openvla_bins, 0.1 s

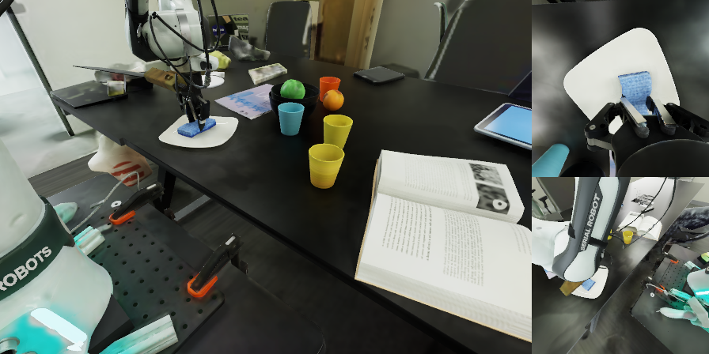R -218 -165 859, 2 80 60, -74 -39 55, 47. Camera 395, 0 -81 -59

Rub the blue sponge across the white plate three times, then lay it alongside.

128 129 123 128 128 128 21
